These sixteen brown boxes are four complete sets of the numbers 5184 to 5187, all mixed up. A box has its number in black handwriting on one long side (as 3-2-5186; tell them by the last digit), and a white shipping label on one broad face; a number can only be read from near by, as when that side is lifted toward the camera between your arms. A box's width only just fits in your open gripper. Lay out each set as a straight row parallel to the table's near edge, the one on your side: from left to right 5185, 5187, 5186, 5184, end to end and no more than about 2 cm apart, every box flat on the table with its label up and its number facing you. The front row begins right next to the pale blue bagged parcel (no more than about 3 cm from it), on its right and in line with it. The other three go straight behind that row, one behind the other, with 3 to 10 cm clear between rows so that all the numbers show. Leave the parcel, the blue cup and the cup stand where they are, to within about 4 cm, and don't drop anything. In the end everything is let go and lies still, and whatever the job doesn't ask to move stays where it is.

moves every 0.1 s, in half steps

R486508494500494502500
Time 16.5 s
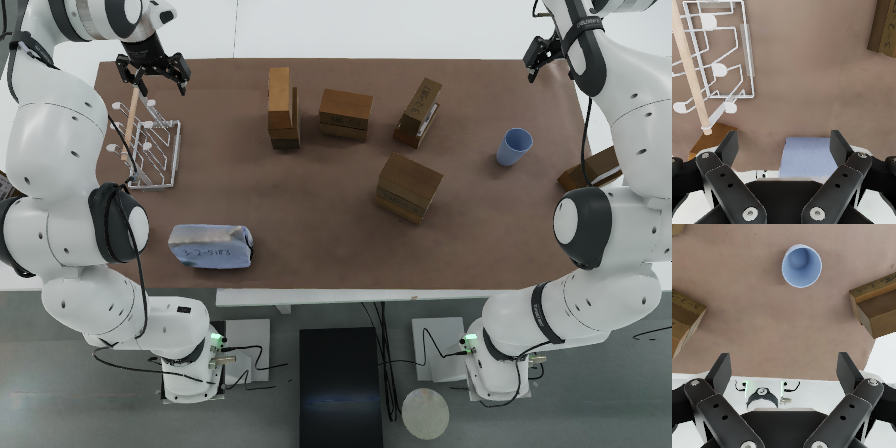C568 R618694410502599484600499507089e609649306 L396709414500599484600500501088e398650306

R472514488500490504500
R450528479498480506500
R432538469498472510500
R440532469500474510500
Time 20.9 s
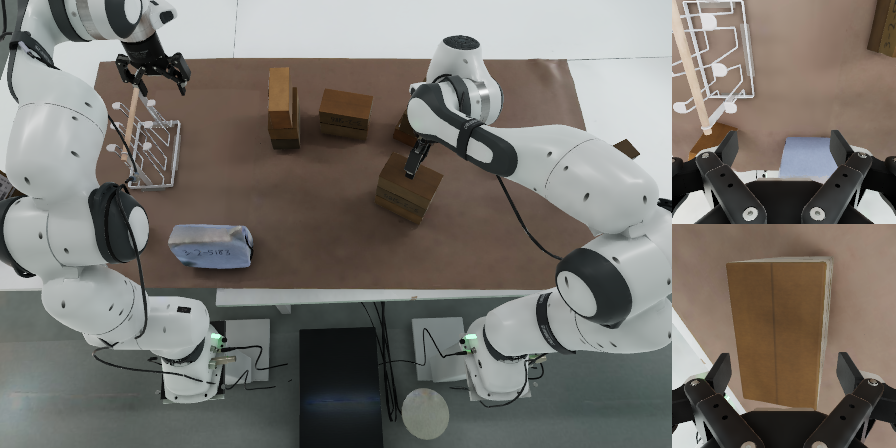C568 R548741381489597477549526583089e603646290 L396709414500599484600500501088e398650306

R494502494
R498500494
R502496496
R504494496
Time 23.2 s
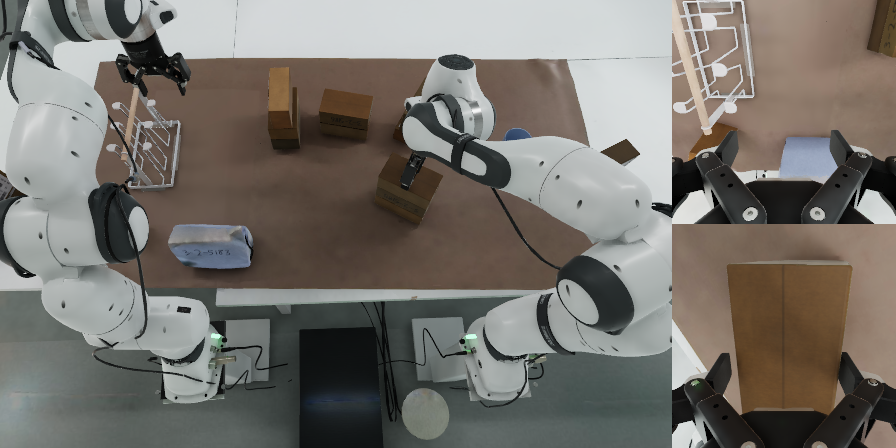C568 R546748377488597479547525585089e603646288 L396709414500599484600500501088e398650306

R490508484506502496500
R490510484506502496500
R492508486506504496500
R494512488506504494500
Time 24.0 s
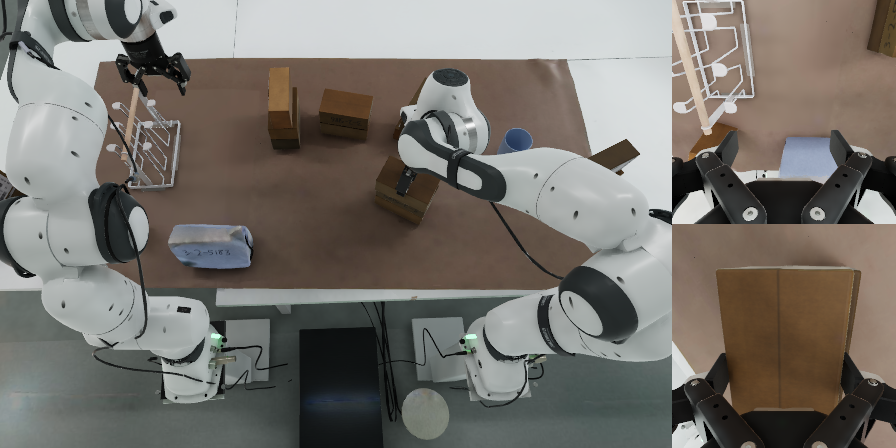C568 R543752375489598485547519586089e603646285 L396709414500599484600500501088e398650306

R504504494524504482500
R508500498526504480500
R510498500528502480500
R510496500522502482500
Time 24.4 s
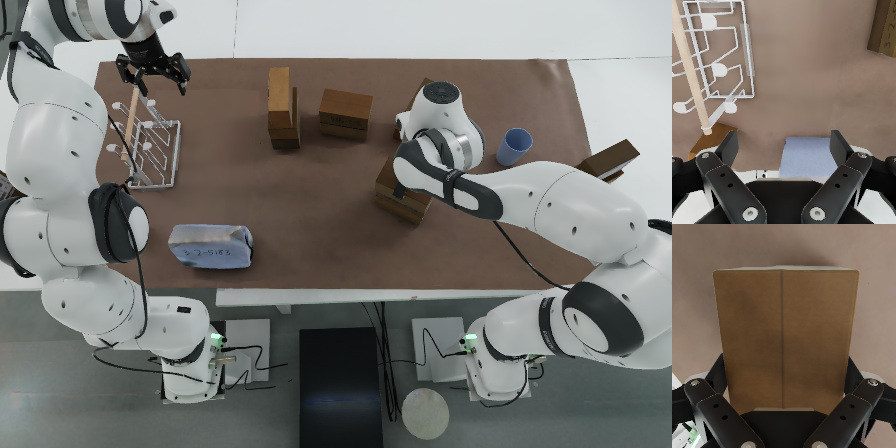C568 R543753375495600495548507587089e603646281 L396709414500599484600500501088e398650306

R508494500516502486500
R508494502510502490500
R506492506508502492500
R506494506506502492500
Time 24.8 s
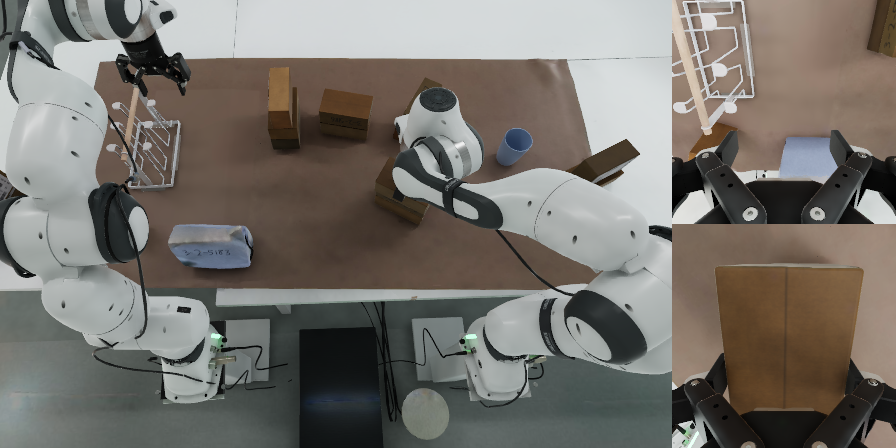C568 R544753374497600498548503588089e603646278 L396709414500599484600500501088e398650306

R506494506506502492500
R502494504506502494500
R500494504
R500494504
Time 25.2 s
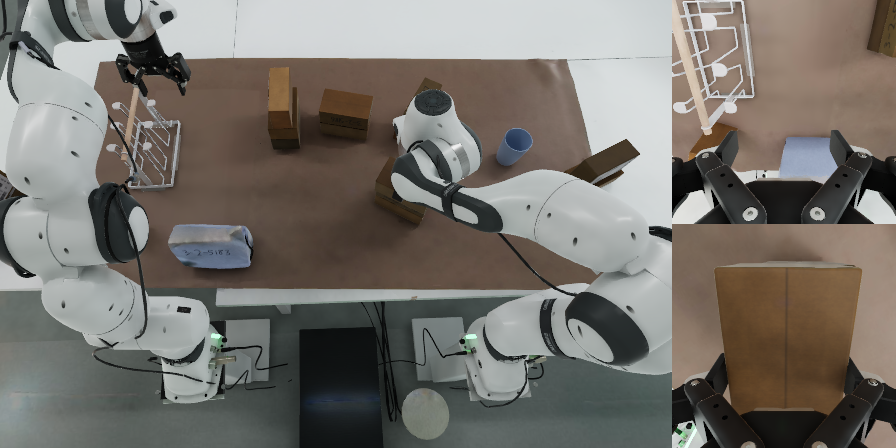C568 R544752375500600500549500587089e603646278 L396709414500599484600500501088e398650306

R502496502
hold
hold
hold
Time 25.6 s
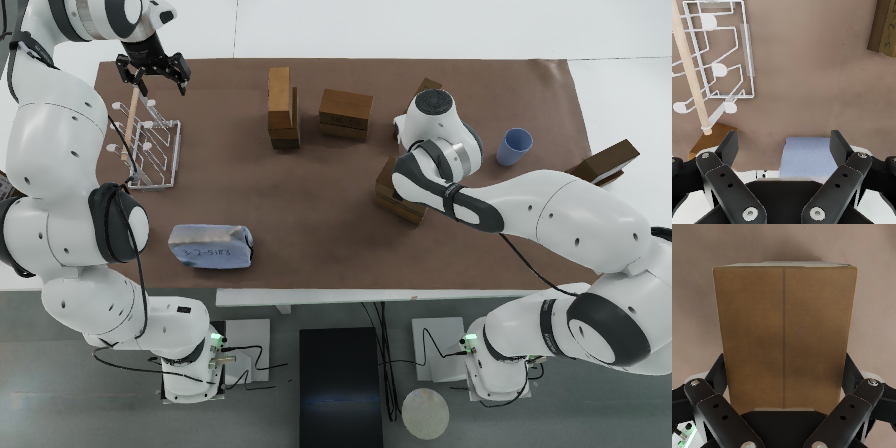C568 R544752375500600501549499587089e604646278 L396709414500599484600500501088e398650306

hold
hold
R500502500498500500460
R500500500498500500460
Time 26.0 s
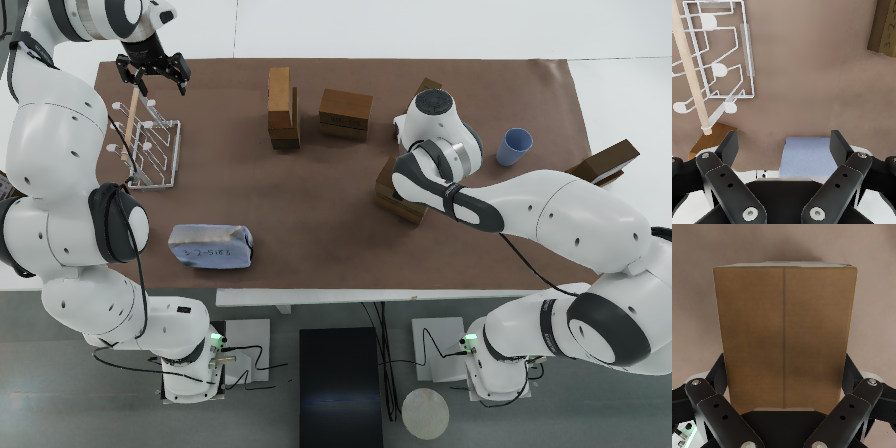C568 R544752375500600501549499587084e604646278 L396709414500599484600500501088e398650306

R500492500498500500460
R500486500498500500460
R498472500496500502460
R494458500496502504460
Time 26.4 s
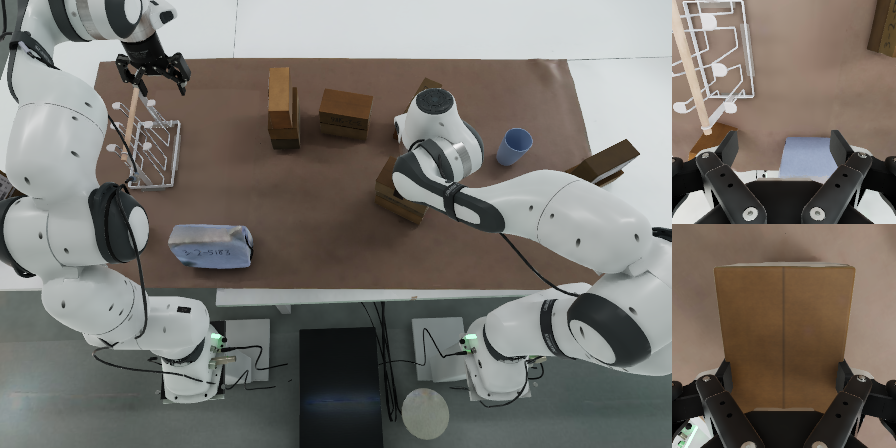C568 R544751376500600501550499587079e604646278 L396709414500599484600500501088e398650306

R484446502490504512490 L512502496502498494500
R472438504486506520490 L522504492502498490500
R456442505480510530490 L544506485506496480500
R442450507474512538490 L560508477508494472500
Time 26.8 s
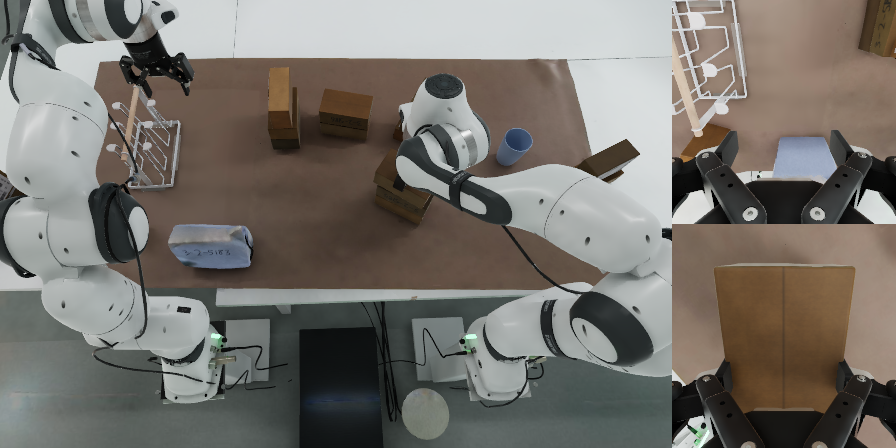C568 R542744377493600498554506584079e605646278 L400710414505599484600495502088e398649305

R434458509471512544490 L576508467510492464500
R430466513469510546490 L583508457512490460500
R438478515472506536490 L564504459512490468500
R436482519472506536490 L565504455512490466500
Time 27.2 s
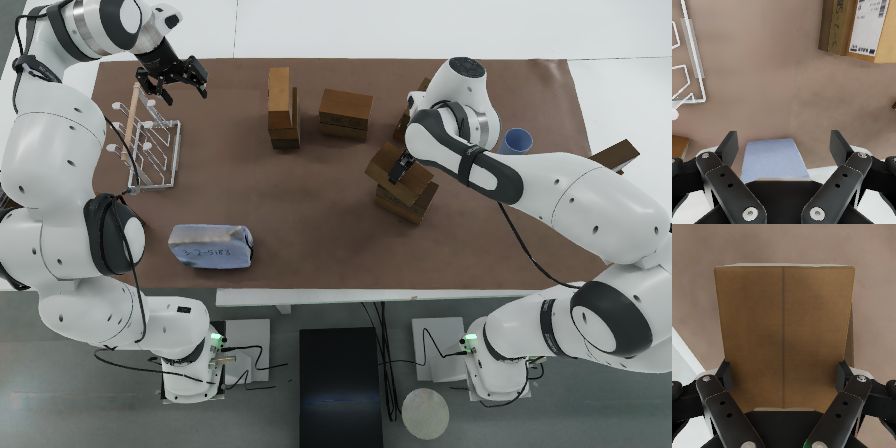C568 R537739377475596489558524578079e606646281 L411711411523596488597477505088e398648300

R428482519470506538490 L573504453514490462500
R434482517472504536490 L564504459512492468500
R434480521472504538490 L567508455512492466500
R432476523470506540490 L575506453514492462500
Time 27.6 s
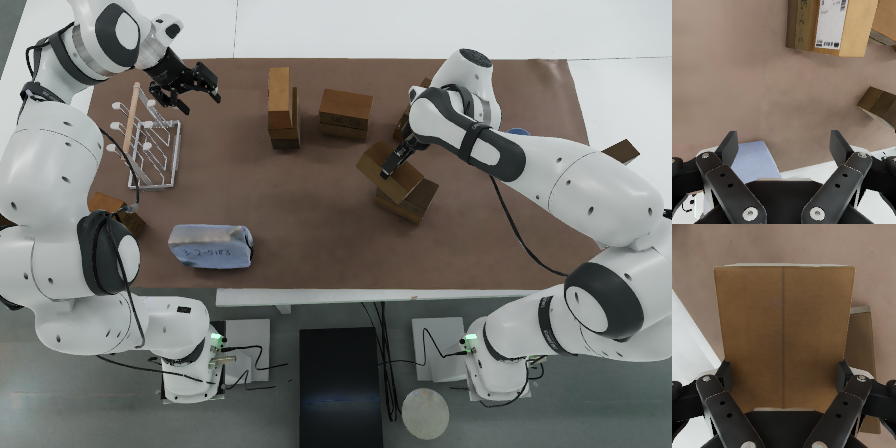C568 R531738379460590480558541571079e605646286 L422712407540591492592461509088e398647292

R438478521474504536490 L566506459514492466500
R436476525472504536490 L569506457514492466500
R432474525470504540490 L577506455514492462500
R438474523474502536490 L566502459512494468500
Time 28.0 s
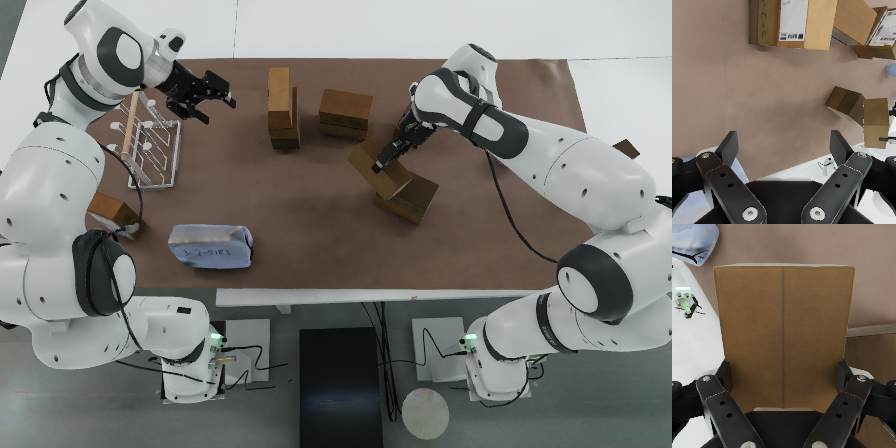C568 R525736380447580472554557562079e604646292 L433714404556583498583445510088e398646285

R436474527472504538490 L569504457514492466500
R432472529470504540490 L575502455514492462500
R440474527474504536490 L566500461514492466500
R438474531472504538490 L567504457512492464500
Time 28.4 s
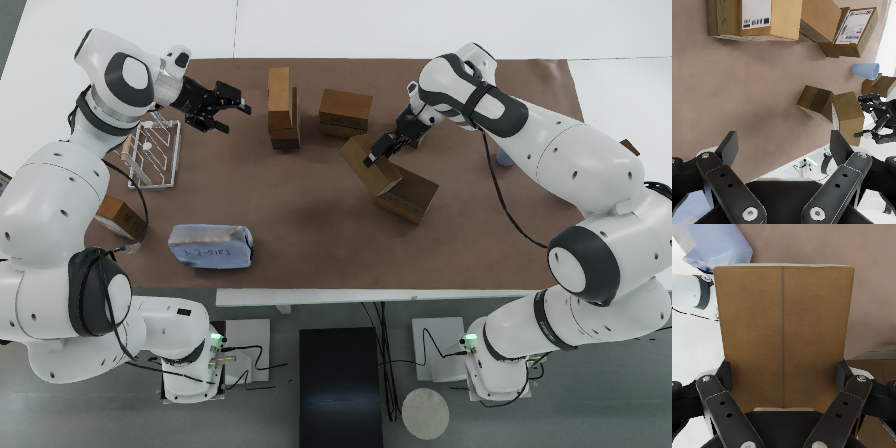C568 R518734381436569466549571552079e602647299 L444716400569572503572431510088e398647279

R436470533470504540490 L573502455514490462500
R442472531474504538490 L562500461512492468500
R442470535472504540490 L567502457512492466500
R440468537471504542490 L573498457514490462500
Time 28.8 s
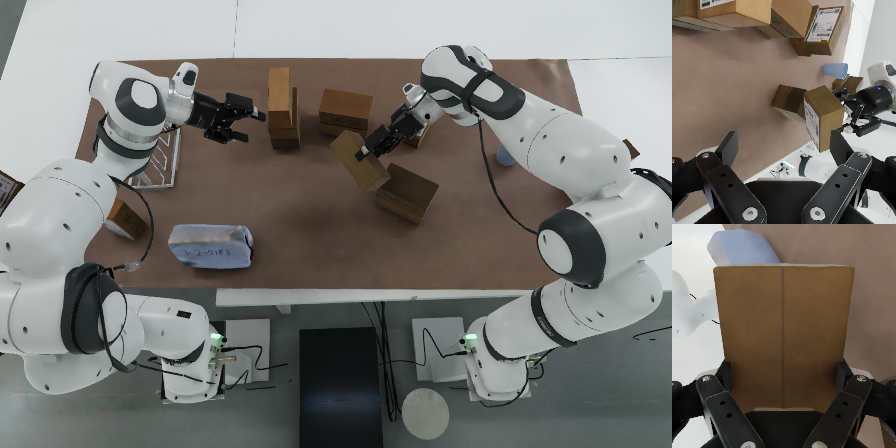C568 R512731382427555460540583540079e600649305 L454717396581559507558419510088e397647274

R448470535474504538490 L562496463512492468500
R446470539472504540490 L564500459512490466500
R442466541469504542490 L570498459512490464500
R450468537474502538490 L554496465512492472500
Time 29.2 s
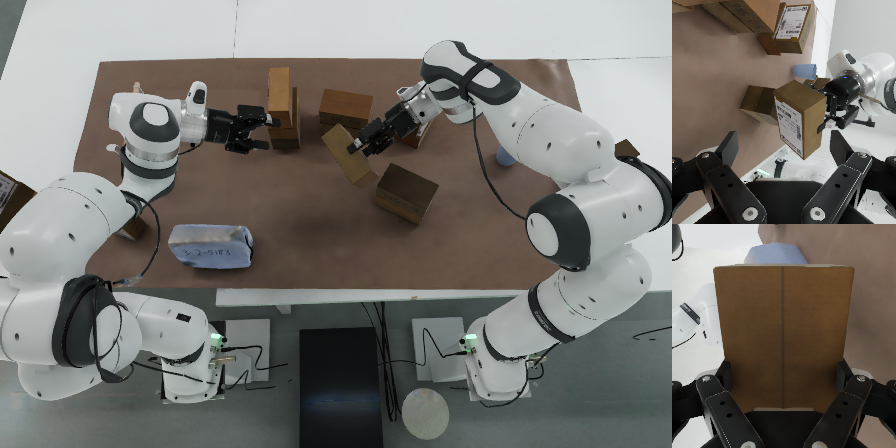C568 R506729384419539455530592526079e598651312 L465718392589543512542410509088e395647272

R448470541472504540490 L556498467510492476500
R446468541472504540490 L556494473510492478500
R454468539476504536490 L546490479508494482500
R458470537478502534490 L544492483508496488500
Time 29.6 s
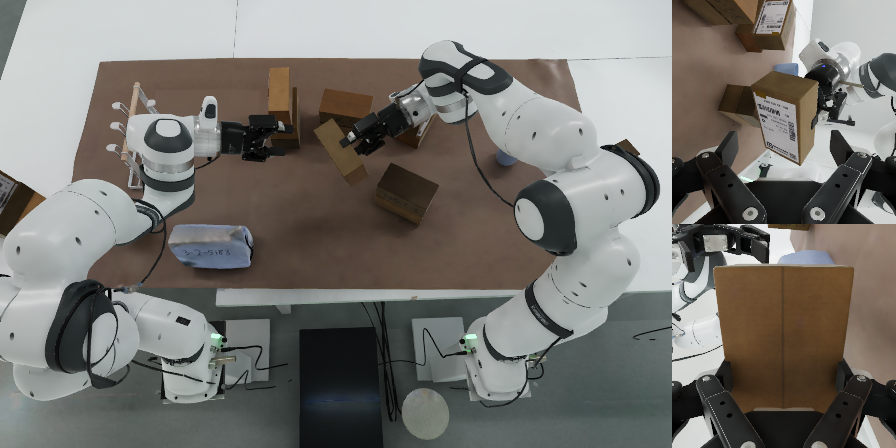C568 R500727386415523453519597514079e596654319 L474719389593533515532406507088e394647271

R460470536480502532490 L540492490506496492500
R462468534480504532490 L538492496506496494500
R470472534484504528490 L530494496506496496500
R474474532486504524490 L526496500504496498500
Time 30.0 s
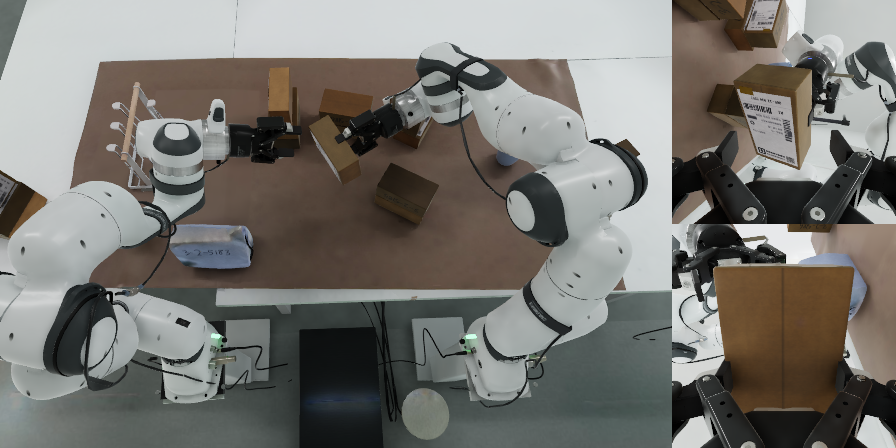C568 R497726387413513452511599506079e595657324 L479718388594530516529405506088e394647271

R478474532488502522490 L522498502
R478472530490502522490 L522498504
R478472530490504522490 L522498506
R480474530490504520490 L524498508
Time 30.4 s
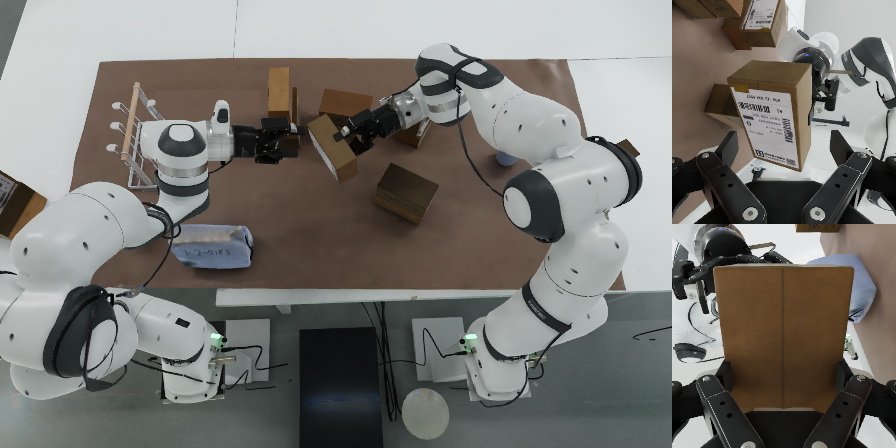C568 R495725387413509451508600503079e594658326 L481718388594530516529405507088e395647271

R484476528492504518490 L526498510
R486478528494504516490 L522498510
R488476528494504516490 L518498512
R488476528494504516490 L512498514
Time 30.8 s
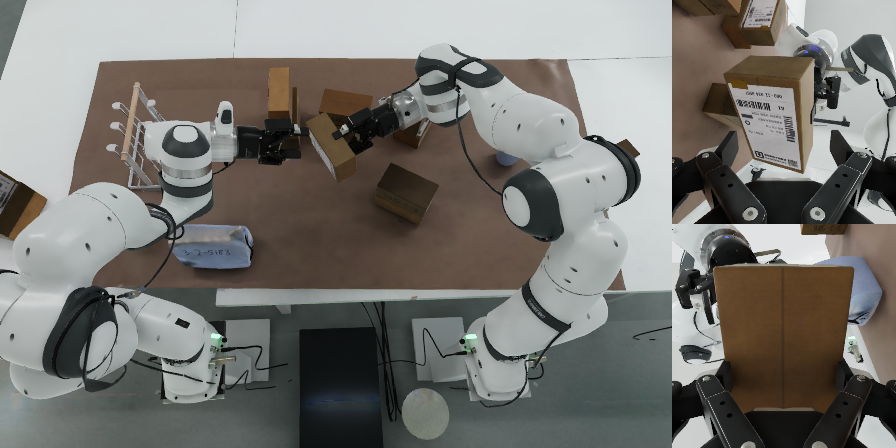C568 R495724388413506452505600502079e594659327 L483718387594530516529405507088e395647272

R490484524496502514490 L510496514
R494492518498500510490 L510496514
R496498508 L510496514
L510498512
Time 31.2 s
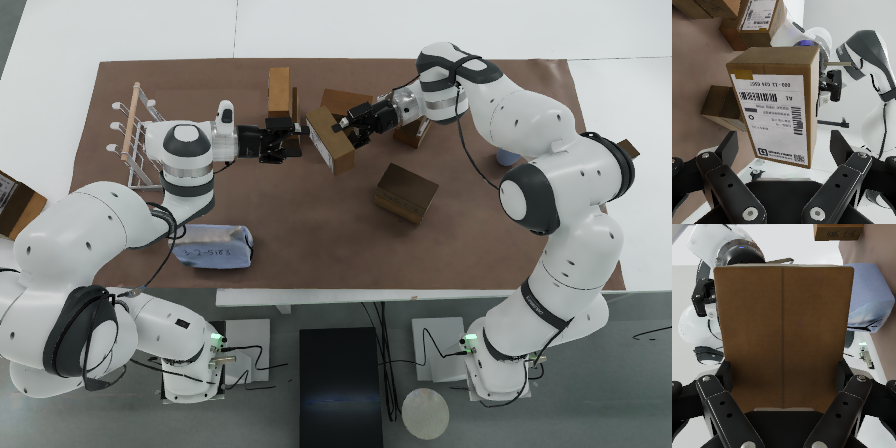C568 R494722391412500452500600499079e594661330 L483718388594530517529404506088e395647272

R498500496 L508500508
R500498494 L504500504
R500498494
R502498496
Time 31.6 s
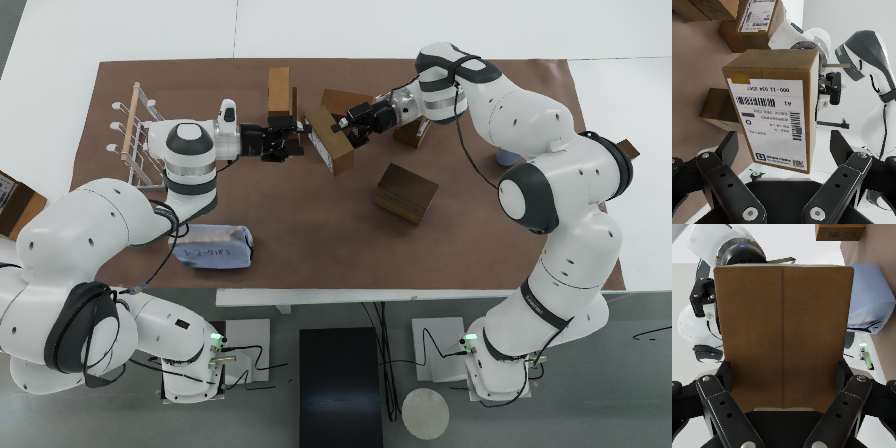C568 R493722391412500452500600500079e594661330 L484718389594530518529404506088e395647273

R502500496
R502500496
R502500496
R502500496
R502500496
R502500496
R502500496
R502500496
R502500496
R502502496
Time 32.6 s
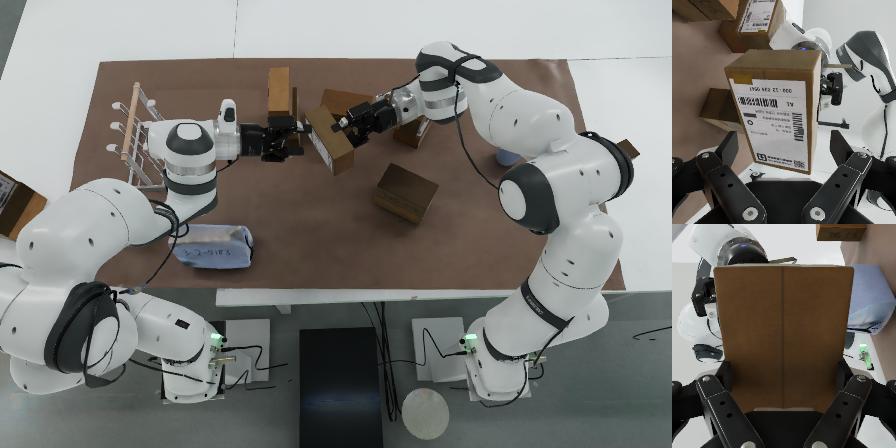C568 R493722391412500452499600500079e594661330 L484718389594530518529404506088e395647273

R502504496
R502504496
R500504498
hold
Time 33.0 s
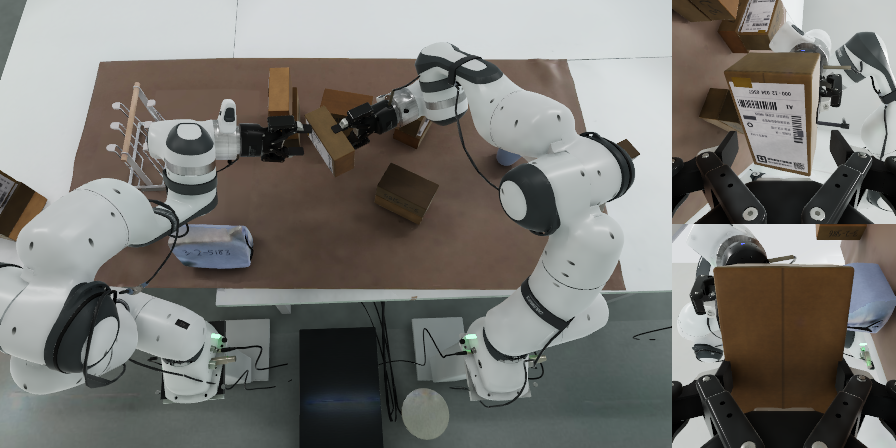C568 R494722390412500452500600500079e594661329 L484718389594530518529404506088e395647273

hold
hold
hold
L496500496
L494500494498500500500
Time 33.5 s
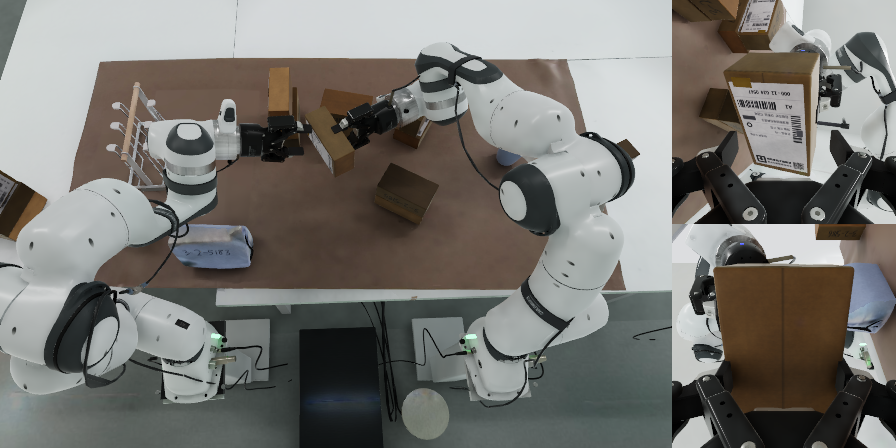C568 R494722391412500452500600500079e594661329 L484718389594530518529404506088e395647273

L506500496
L520500500
L532500502
L542500503
